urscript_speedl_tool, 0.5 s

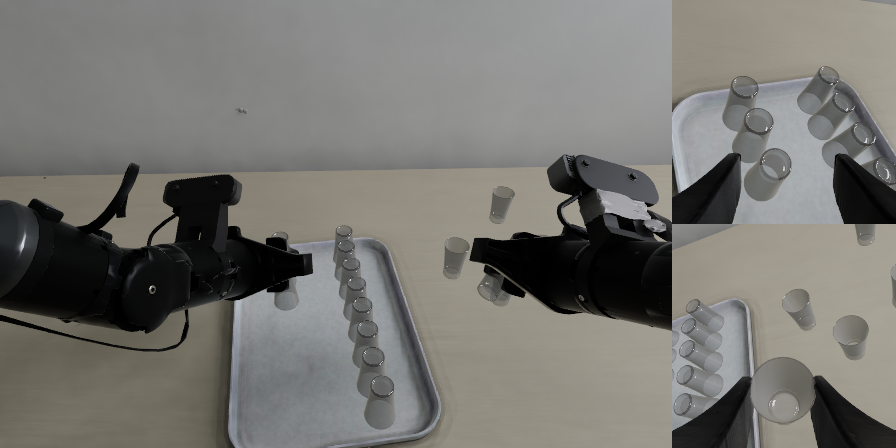R 172 323 329, -24 63 74, 93 36 -1, 32. L -83 363 387, 36 58 73, 93 -26 -25, 50. Camera 462, -1 63 78, 100 2 0

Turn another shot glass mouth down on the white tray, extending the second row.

speedl(in_tool([-0.006, -0.104, 0.022, 0.19, -0.08, 0.41]), a=5) # right
rq_move(182) # right
speedl(in_tool([0.020, 0.017, -0.057, -0.14, 0.03, -0.48]), a=5) # left
rq_move(124) # left
